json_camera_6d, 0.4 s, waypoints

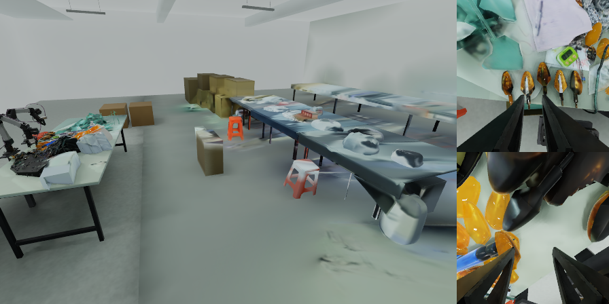R -2346 -74 2669, 1 92 40, -58 34 -74, 57. L -2590 -389 3127, 44 73 52, 40 36 -85, 26. Camera 1052, 0 -92 -39
{"right": {"position": [-2.346, -0.074, 2.669], "rotation": [0.814, 0.223, -0.537, -0.581, 0.336, -0.741], "gripper": 0.057}, "left": {"position": [-2.590, -0.389, 3.127], "rotation": [0.803, -0.581, 0.132, 0.397, 0.356, -0.846], "gripper": 0.026}}

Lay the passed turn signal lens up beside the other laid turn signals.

{"right": {"position": [-2.352, -0.102, 2.729], "rotation": [0.897, 0.185, -0.402, -0.443, 0.357, -0.822], "gripper": 0.057}, "left": {"position": [-2.590, -0.390, 3.127], "rotation": [0.803, -0.581, 0.132, 0.397, 0.357, -0.846], "gripper": 0.025}}
